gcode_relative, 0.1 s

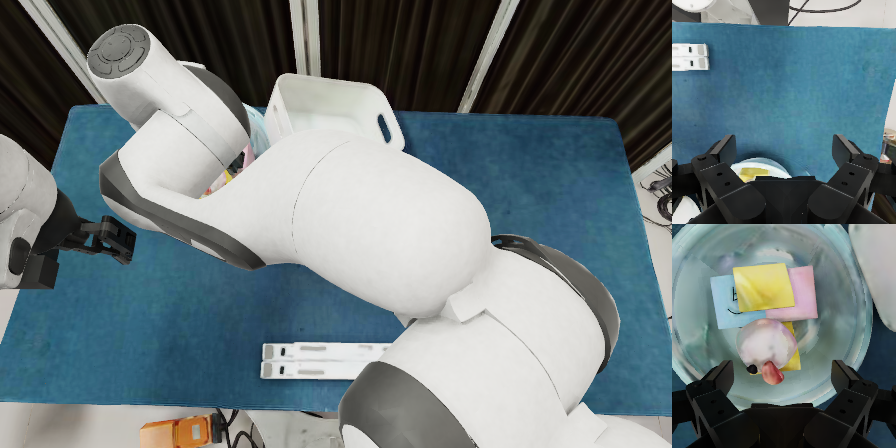R 562 258 155, 15 0 -99, -2 -100 0, 85. L 347 327 295, 0 -1 -100, -9 100 -1, 85. Camera 186 7 859, 38 3 -92, 9 -100 1

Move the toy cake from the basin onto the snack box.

T1 G91 G1 X2.2 Y1.8 Z-0.4 A-0.3 B-0.1 C0.6 S84.8
